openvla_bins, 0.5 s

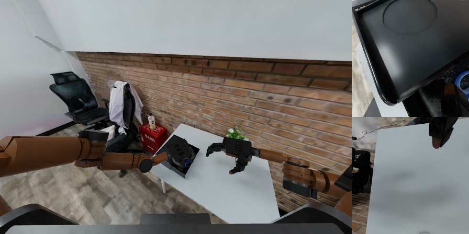R 309 298 620, -7 95 32, 35 32 -88, 131, tips -94 -52 164, -166 -192 133, -142 -214 126, -37 -90 44, -19 -109 34. L 59 326 750, -5 78 63, 40 -56 72, 70, tips -97 70 152, -118 143 153, -93 161 152, -37 90 42, -18 109 35. Base. Camera 716, 0 -82 -57

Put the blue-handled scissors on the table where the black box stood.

128 128 128 128 128 128 223 128 128 128 128 128 128 128 128 128 128 128 128 128 128 128 128 128 130 132 130 129 99 129 129 127 130 125 128 135 119 128 128 128 128 128 128 128 128 128 128
